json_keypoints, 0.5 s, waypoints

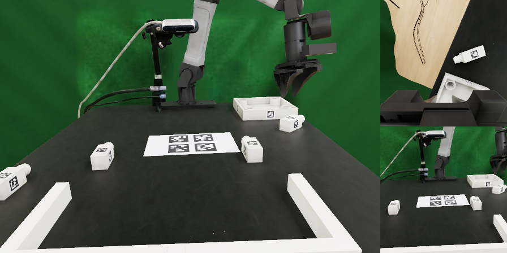R 140 307 66, 19 8 -98, 34 -94 -1, 40. Camera 982 -15 251, -95 2 -31, 3 100 -3
{"arm": {"points": [117.2, 297.0, 183.2, 130.2, 334.9, 66.2, 150.7, 278.7, 65.5]}}

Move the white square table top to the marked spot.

{"arm": {"points": [127.8, 230.1, 179.4, 136.4, 294.5, 74.1, 185.9, 260.6, 74.5]}}
